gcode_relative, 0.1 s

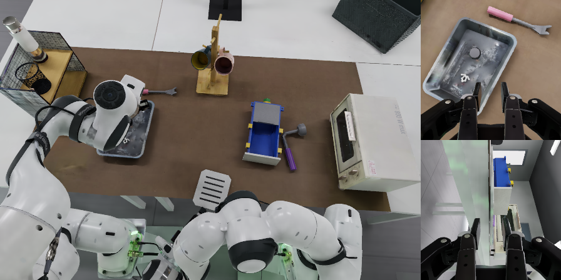R 111 41 2, 85 -53 0, 0 1 100, 31. L 414 319 252, 40 18 -90, 43 -90 0, 30. Camera -40 12 1045, 41 1 -91, 6 -100 1

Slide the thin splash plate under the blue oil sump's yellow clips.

T1 G91 G1 X2.2 Y-1.9 Z0.1 A-0.1 B0.1 C-0.1 S24.3
T2 G91 G1 X0.0 Y0.0 Z0.0 A0.0 B0.0 C0.0 S30.2
